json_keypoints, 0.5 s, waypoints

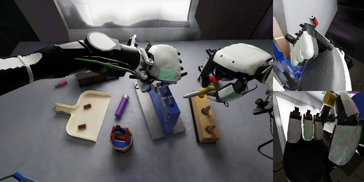R 414 -147 135, -9 79 -60, -97 -21 -13, 14, tips 47 91 67, 47 52 70, 23 73 8, 36 71 -7, 49 71 -22. L 474 -19 79, -17 -5 -98, 24 -97 1, 29, tips 28 -101 76, 28 -44 79, 18 -73 13, 35 -70 1, 50 -70 -13. Camera 166 30 500, 57 2 -82, -2 -100 -4
{"right": {"points": [424.0, -242.6, 207.3, 430.2, -143.7, 137.5, 397.1, -150.7, 132.9], "thumb": [47.4, 91.1, 67.2], "index": [47.2, 51.5, 70.3], "middle": [23.2, 72.7, 8.4], "ring": [36.3, 71.4, -7.3], "little": [49.0, 71.2, -21.7]}, "left": {"points": [494.8, -12.6, 196.8, 480.2, -42.7, 79.0, 468.2, 4.8, 78.5], "thumb": [27.6, -100.7, 75.8], "index": [27.6, -44.0, 78.7], "middle": [17.8, -73.2, 12.6], "ring": [34.7, -70.1, 1.2], "little": [50.4, -70.4, -13.2]}}

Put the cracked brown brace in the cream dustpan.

{"right": {"points": [424.0, -242.7, 207.1, 423.3, -145.3, 136.3, 404.0, -149.4, 133.6], "thumb": [47.5, 91.7, 67.3], "index": [47.2, 51.3, 70.4]}, "left": {"points": [495.3, -12.3, 194.4, 480.8, -44.7, 76.5, 467.1, 8.2, 76.3], "thumb": [27.7, -100.1, 75.6], "index": [27.6, -44.6, 78.5]}}
